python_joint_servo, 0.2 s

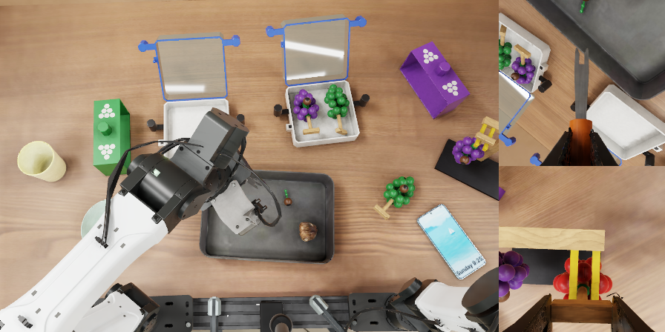R joints -47 86 68 -48 -8 -16, 258 -493 171, 37 -20 -91, -49 -87 -1, 36. L joints -40 73 64 -54 0 109, 237 64 209, 35 -29 -89, -46 78 -43, 15. Camera 28 34 902, 30 0 -95, -2 -100 -1
right.servo_j([-0.821, 1.509, 1.188, -0.836, -0.135, -0.278])
right.gripper.move(0.036)
left.servo_j([-0.690, 1.268, 1.112, -0.948, 0.002, 1.901])
left.gripper.move(0.015)

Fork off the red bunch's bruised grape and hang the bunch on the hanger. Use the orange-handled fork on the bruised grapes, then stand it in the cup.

right.servo_j([-0.813, 1.565, 1.175, -0.806, -0.125, -0.262])
right.gripper.move(0.035)
left.gripper.move(0.000)
